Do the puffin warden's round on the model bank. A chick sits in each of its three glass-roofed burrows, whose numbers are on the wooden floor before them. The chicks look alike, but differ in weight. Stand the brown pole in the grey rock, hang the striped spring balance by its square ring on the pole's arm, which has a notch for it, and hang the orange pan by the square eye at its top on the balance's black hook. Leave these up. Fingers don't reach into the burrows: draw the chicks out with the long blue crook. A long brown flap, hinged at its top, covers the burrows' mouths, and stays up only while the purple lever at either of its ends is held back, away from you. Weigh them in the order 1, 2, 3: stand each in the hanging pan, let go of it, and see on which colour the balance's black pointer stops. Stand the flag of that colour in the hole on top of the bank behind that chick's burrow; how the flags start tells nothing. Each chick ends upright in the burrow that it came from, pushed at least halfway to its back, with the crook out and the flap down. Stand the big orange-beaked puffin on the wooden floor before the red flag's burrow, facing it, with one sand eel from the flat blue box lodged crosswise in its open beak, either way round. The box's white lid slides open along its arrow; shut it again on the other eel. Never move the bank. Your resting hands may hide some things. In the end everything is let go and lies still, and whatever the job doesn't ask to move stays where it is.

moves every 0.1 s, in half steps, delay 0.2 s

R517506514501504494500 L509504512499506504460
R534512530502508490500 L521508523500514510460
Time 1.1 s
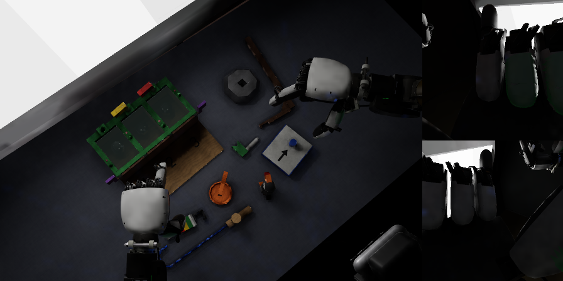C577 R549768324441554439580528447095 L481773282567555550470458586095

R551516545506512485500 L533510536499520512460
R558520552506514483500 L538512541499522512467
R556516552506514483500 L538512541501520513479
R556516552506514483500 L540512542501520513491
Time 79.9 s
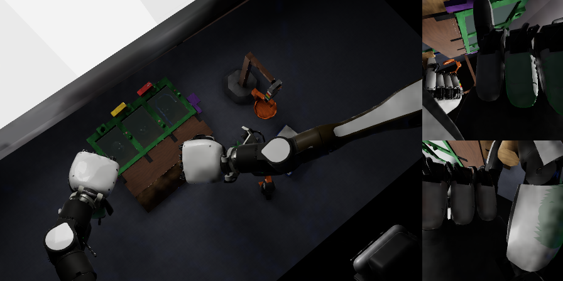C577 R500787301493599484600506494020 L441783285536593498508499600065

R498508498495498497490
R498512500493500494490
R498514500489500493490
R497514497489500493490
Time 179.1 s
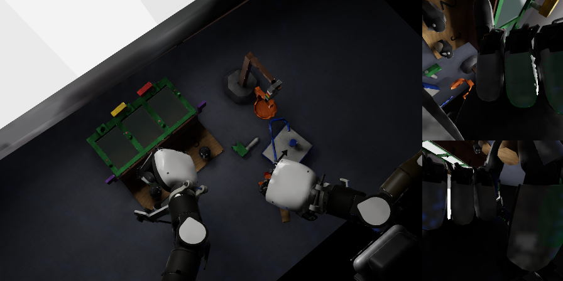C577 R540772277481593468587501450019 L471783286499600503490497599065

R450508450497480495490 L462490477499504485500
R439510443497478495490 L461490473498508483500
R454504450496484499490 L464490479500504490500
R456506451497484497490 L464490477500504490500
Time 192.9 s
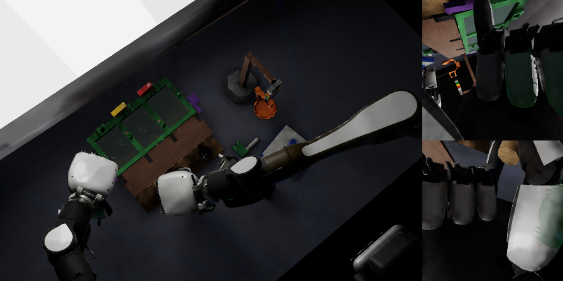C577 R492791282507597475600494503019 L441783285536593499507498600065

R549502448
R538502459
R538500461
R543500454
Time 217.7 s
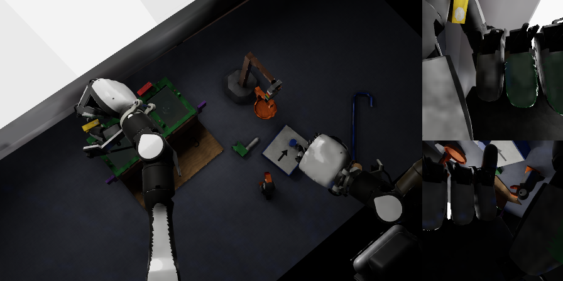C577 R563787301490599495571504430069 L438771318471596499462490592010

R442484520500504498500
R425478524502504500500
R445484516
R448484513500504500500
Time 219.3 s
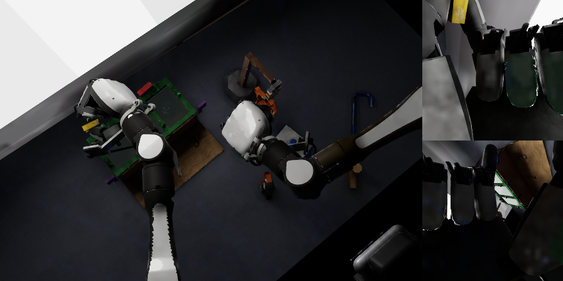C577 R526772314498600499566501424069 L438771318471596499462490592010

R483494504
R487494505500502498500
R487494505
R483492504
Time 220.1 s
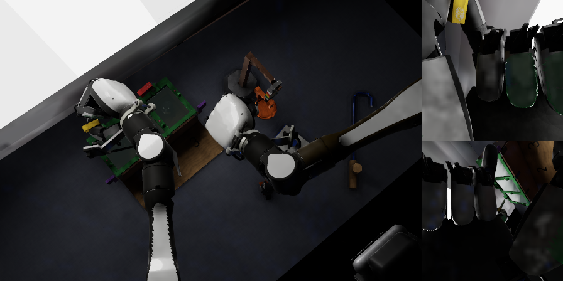C577 R520768316500600500565500424069 L438771318471596499462490592010

R496498501
hold
hold
hold
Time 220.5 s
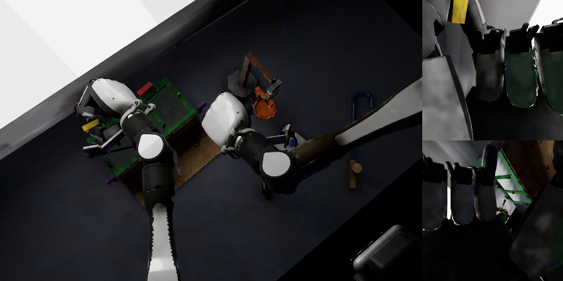C577 R518768316500600500565500424069 L438771318471596499462490592010

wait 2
L500500500496492501493
L500500498494486501493
L504502501494484499493
L507502506494486499493
L507508506496492499493
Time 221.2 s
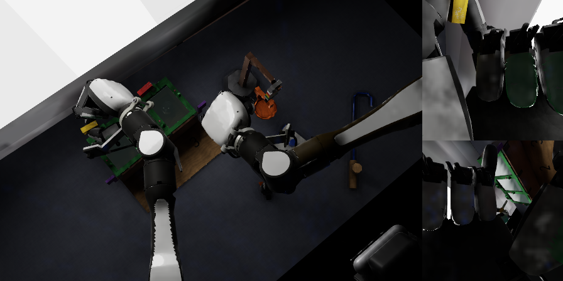C577 R518768317500600500564500424069 L438771317471596494455493589010

L507512506
L505510503
L502510500
L500508500
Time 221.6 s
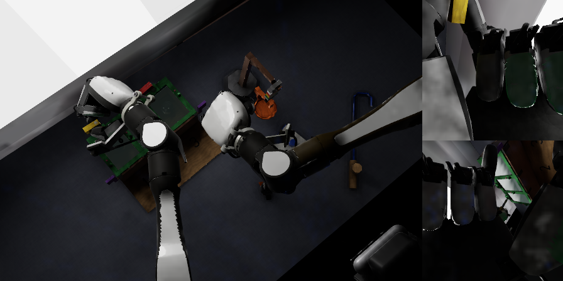C577 R518768317500600500564500424069 L439772318472596491452494588010

L498510500
L500510500
L500512500
L500516500
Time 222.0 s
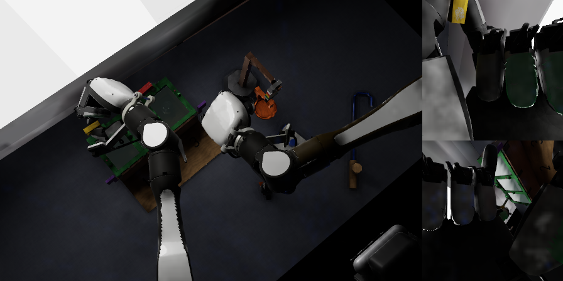C577 R518768317500600500564500424069 L438774318472596491452494587010

L500518502
L498518500
L498514500
L498508500
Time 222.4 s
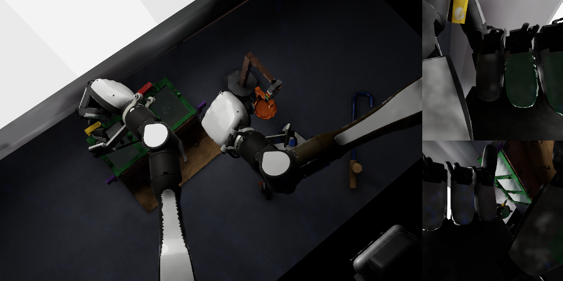C577 R518768317500600500564500424070 L438776318472596491452494587010

hold
hold
hold
L498500498500500500525
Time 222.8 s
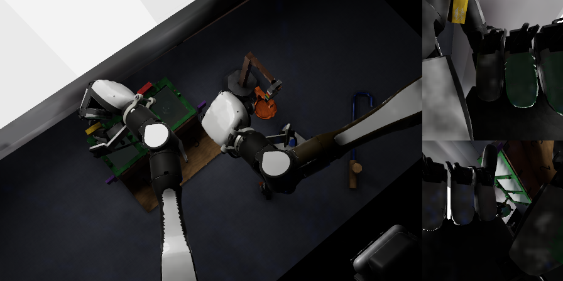C577 R518768317500600500564500424070 L438777318472596491452494587010

L498500498500500500525
L500500500500500500517
L500500500500500500511
L502500500500500500508
L500500500500500500506
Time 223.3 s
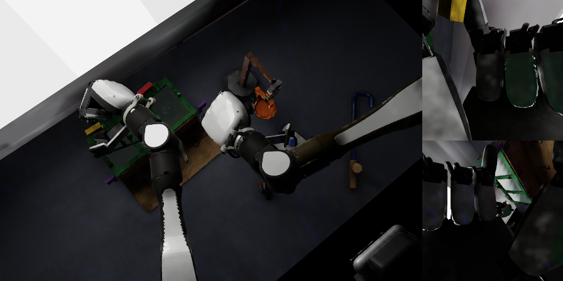C577 R518768317500600500564500424070 L438777318472596491452494587024

L500500500500500500505
L500500500500500500505
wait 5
R512484503498498502500 L500482498
R525468508495496503500 L499462494
R545444517494496507500 L497444495
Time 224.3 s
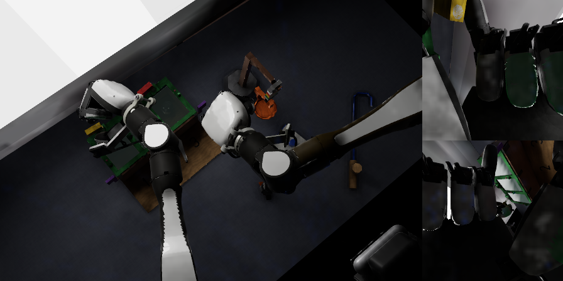C577 R519767316500600499565499424070 L438777318472595491453495588027

R561430522496496507500 L495436495
R563428519498498508500 L510454510504496499500
R559434511498500508500 L529476527507496497500
R556440507498500508500 L543488538507498497500
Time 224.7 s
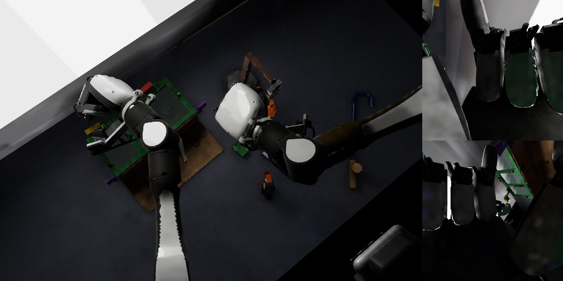C577 R527755319497600497568500427070 L438767318472596491452494587027

R555446511501500504500 L562496551507502495500
R557448519502504502500 L569500559509502496500
R556454523502506500500 L567502558509500496500
R548474542504508501500 L562502551507500497500
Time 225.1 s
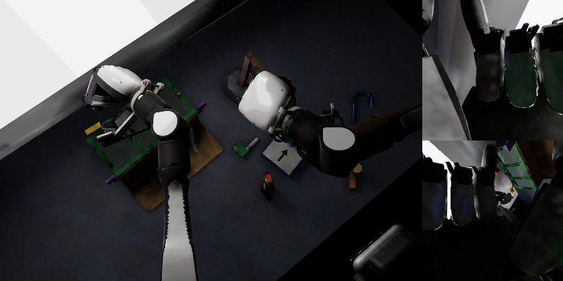C577 R537745320495600497569502427070 L447767325475597496450491586027

R540494558502508498500 L556500543505500497500
R540504569502506498500 L552500541505502497500
R532514565500506498500 L542500532
R524522557498506498500 L532500524504500499500
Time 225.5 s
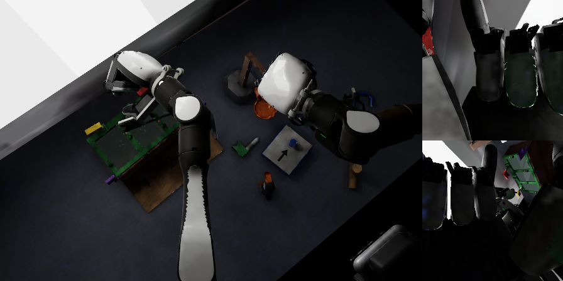C577 R544741329496600500567503426070 L456767333477597499449488585027

R518524545499506496500 L523500517
R512520536 L516500512
R509512523 L510500509
R506512518500502498500 L512500509502500498500
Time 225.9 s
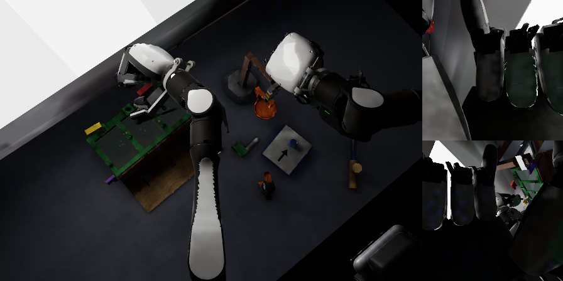C577 R548745338498600500565501424070 L461768336478597501449487585027

R507512516 L512500509
R507514516499502496500 L512500509
R507510516 L512500509
R505510513 L510500509502502498500
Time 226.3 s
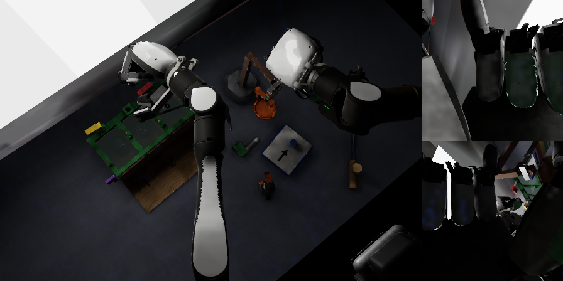C577 R549747341499600500564500423070 L462768338478598502449487585027

R503506507 L512502511
R503504503 L510502510
L510502509
L509500506
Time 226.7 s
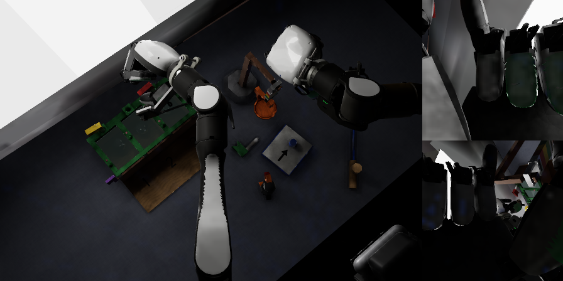C577 R549747342500600500564500423070 L464768339479598503449486585027

L505500503
hold
hold
hold
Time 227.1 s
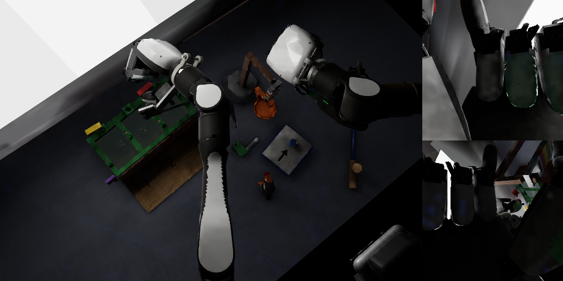C577 R549748342500600500564500423070 L465768339479598503449486585027

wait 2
L502514502
L503526507502500500500
L505524505
L507524504
L507520506
L505518505502502500500
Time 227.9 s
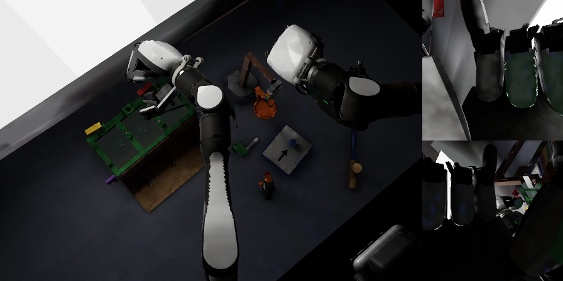C577 R549748342500600500564500423070 L465772340479598504449485585027

L505518505
L502518502
L502518502
L503516503
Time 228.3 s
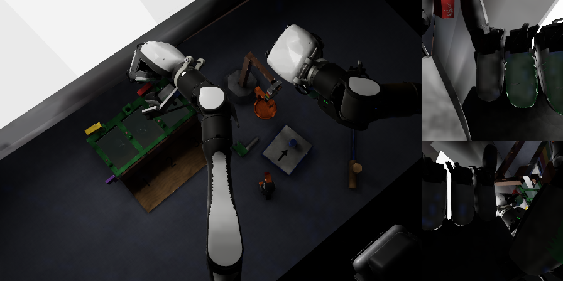C577 R549748342500600500564500423070 L465775341478598505449484585027

L503516503
L503510503
L503504503
hold
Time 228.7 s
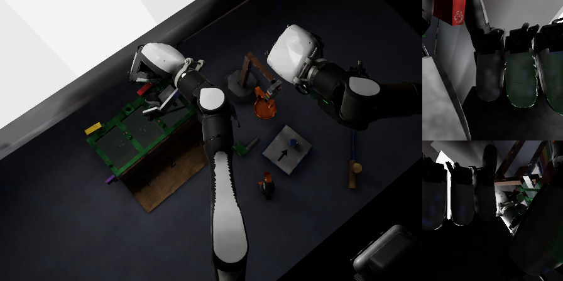C577 R549748342500600500564500423070 L465778341478598505449484585027

hold
hold
L500500500500502500472
L500500500500502500472
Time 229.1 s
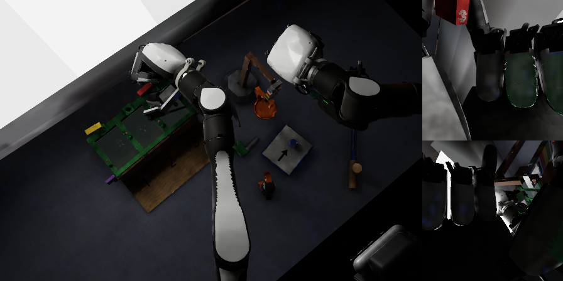C577 R549748342500600500564500423070 L466778342478598505450484585027

L500500500500500500483
L498500500502500500492
L500500500502500500493
L498500500500500500493
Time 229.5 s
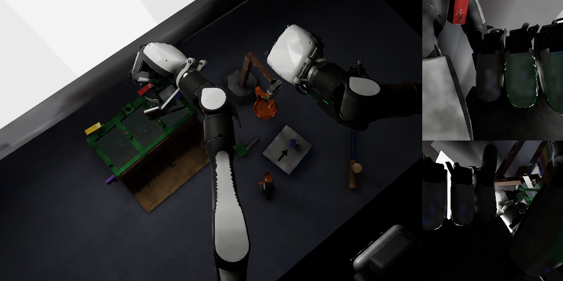C577 R549748342500600500564500423070 L466778342478597505450484585011

hold
hold
hold
hold
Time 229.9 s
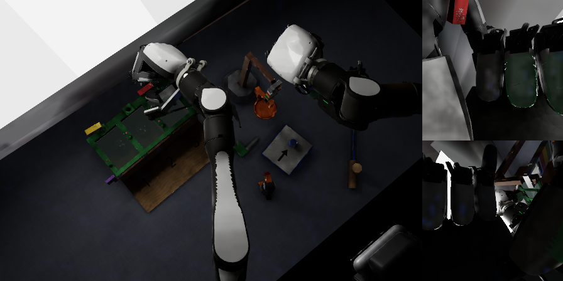C577 R549748342500600500564500423070 L466778342478597505450484585011

L500482498
L498464498
L495450497
L490442498
L468458478495506505493
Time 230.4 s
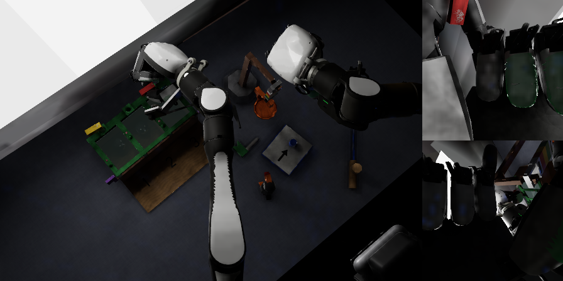C577 R549748342500600500564500423070 L467774342479598505451485586011

L447472461490512510493
L451488464492506506493
L448488459495502505493
L455484463492504506493
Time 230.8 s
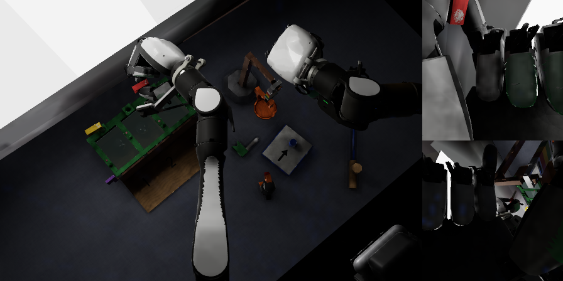C577 R549748342500600500564500423070 L462768339475597503457486589011

L460484466493506505493
L471486475
L476496480497502503493
L479506483497504503493
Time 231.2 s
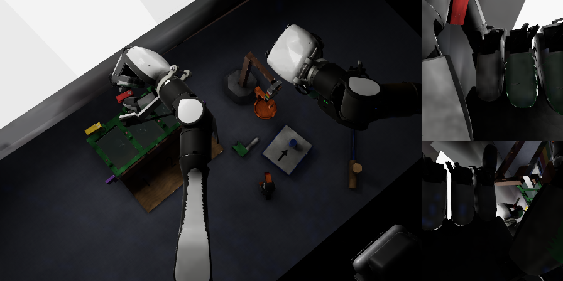C577 R549748342500600500564500423070 L455766333472596500460489591011

L489508487
L494512490
L495512495
L498516498
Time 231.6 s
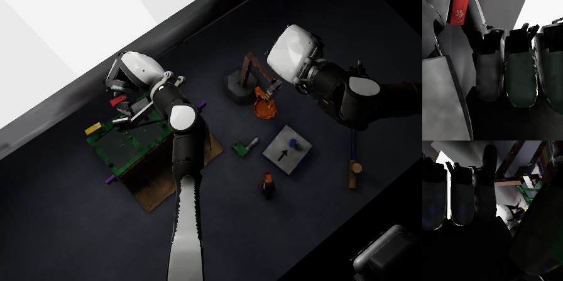C577 R549748342500600500564500423070 L453767331471596500462489592010

L500514500
L500514498
L502514500
L504510501
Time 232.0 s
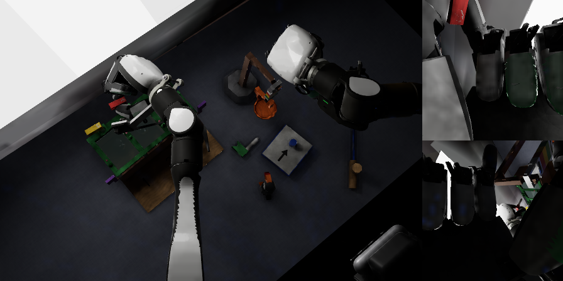C577 R549748342500600500564500423070 L452769330471596500462489592010

L502506500
hold
hold
hold
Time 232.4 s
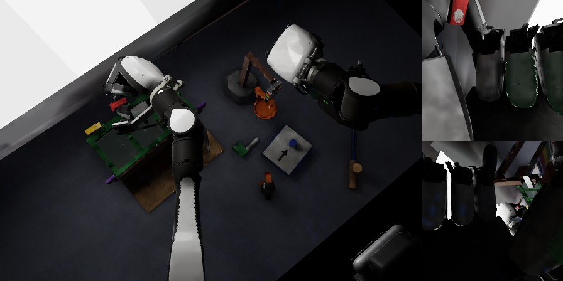C577 R549748342500600500564500423070 L452770331471596499462489592010

L502502498497494495493
L502502498496490491493
L502502500498488489493
L503496503498488489493
L503502503499494494493
L503508505
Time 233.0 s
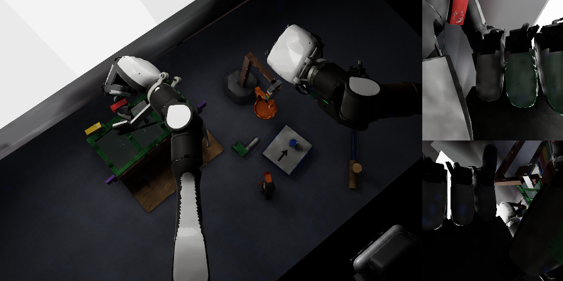C577 R549748342500600500564500423070 L452772330478597495456494589010

L502508502
L502510500
L500508500
L500510500
